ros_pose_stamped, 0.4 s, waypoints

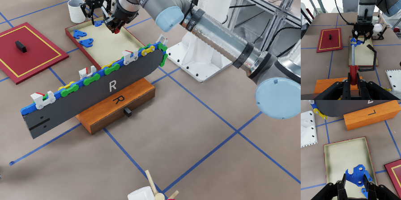R 327 -351 144, -1 18 -98, 96 -28 -6, 53. L 414 -106 280, -3 -50 -87, -100 6 0, 20. Camera 936 621 904, -47 -46 -75, -75 66 7
right_pose: {position: {x: 0.3266, y: -0.3513, z: 0.1440}, orientation: {x: -0.797, y: -0.596, z: -0.052, w: 0.077}}
right_gripper: {position: 0.0533}
left_pose: {position: {x: 0.4136, y: -0.1062, z: 0.2799}, orientation: {x: 0.661, y: -0.704, z: 0.178, w: 0.189}}
left_gripper: {position: 0.0202}

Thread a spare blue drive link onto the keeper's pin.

right_pose: {position: {x: 0.3564, y: -0.3152, z: 0.2142}, orientation: {x: -0.689, y: -0.683, z: -0.194, w: 0.145}}
right_gripper: {position: 0.0131}
left_pose: {position: {x: 0.4136, y: -0.1063, z: 0.2799}, orientation: {x: 0.661, y: -0.704, z: 0.178, w: 0.189}}
left_gripper: {position: 0.0003}
